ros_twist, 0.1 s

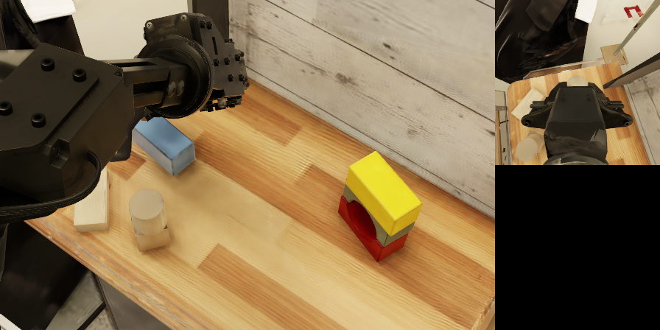R 299 158 83, 19 60 -77, 97 -23 6, 28. Camera 11 -152 616, 43 32 -84, 59 -81 0

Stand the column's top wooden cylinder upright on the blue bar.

twist: {linear: {x: 0.000, y: -0.027, z: 0.008}, angular: {x: 1.22, y: -0.18, z: 0.57}}
gripper: {position: 0.017}
